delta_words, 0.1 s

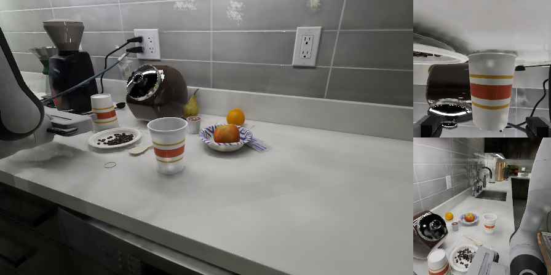R -372 218 661, 46 3 89, -89 1 46, 77. Camera 296, 0 41 91, 100 0 0

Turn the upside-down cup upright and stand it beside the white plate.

R left 5 down 8 away 6 tipaway 1 ccw 2 open 1
